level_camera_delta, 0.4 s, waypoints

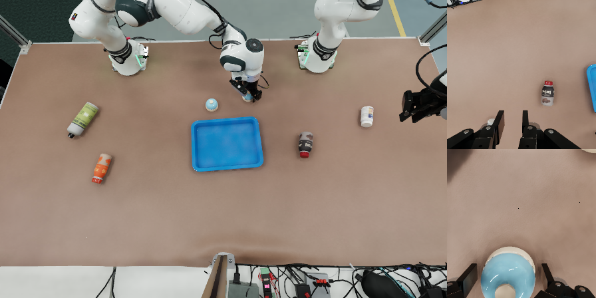R 110 1032 662, 0 100 -1, -71 1 70, 82. L 480 535 276, 2 100 -4, -99 2 15, 26. Camera 1038, -2 94 33, 100 2 0

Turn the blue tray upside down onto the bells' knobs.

R460413479503496500499 L424542504487519497499
